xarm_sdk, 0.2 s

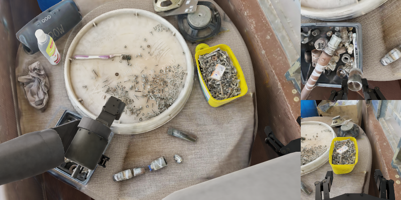R 212 -267 222, 95 1 -31, 1 -100 0, 72. L 288 180 113, 10 11 -99, -65 -74 -15, 25. Camera 124 73 915, 32 -9 -94, -28 -96 0
right.set_servo_cartesian([211.9, -267.2, 222.1, -179.7, -72.0, 0.2])
right.set_gripper_position(850)
left.set_servo_cartesian([288.1, 179.8, 113.0, -171.2, 0.0, -41.2])
left.set_gripper_position(289)

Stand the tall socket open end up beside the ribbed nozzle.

right.set_servo_cartesian([212.1, -267.3, 222.4, -179.8, -72.0, 0.3])
left.set_servo_cartesian([282.4, 148.3, 113.1, -171.2, 0.0, -44.2])
left.set_gripper_position(0)
